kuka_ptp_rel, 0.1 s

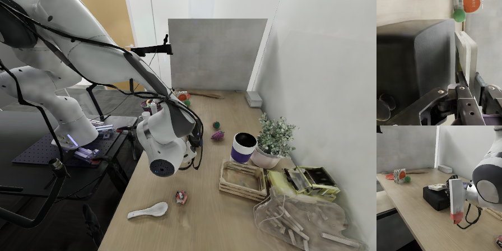R joints -27 39 5 -107 64 98 -57, 573 13 109, 9 94 -31, 6 31 95, 14. Camera 624 -523 539, -5 78 -62, 100 7 0

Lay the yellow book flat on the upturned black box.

PTP_REL {A1 0.05, A2 -0.05, A3 -0.04, A4 0.04, A5 -0.11, A6 -0.02, A7 0.23}
GRIP(0.1)
